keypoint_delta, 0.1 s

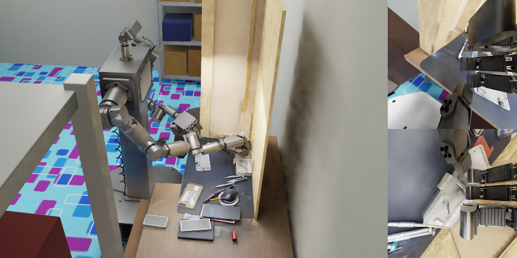R 247 1262 1584, 24 97 -5, -97 24 5, 2, tips -62 -84 120, -59 -91 115, -34 -104 110, -6 -90 63. L -5 1245 1709, 22 98 4, 87 -18 -46, 0, tips -58 100 107, -54 105 105, -24 109 103, -11 105 32. Camera 1291, 0 56 83, 100 0 0

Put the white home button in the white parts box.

R500500501495501500503499499t500500500i500500500r500500500 L500500500500500500500500500t500500500i500500500m500500500r500500500
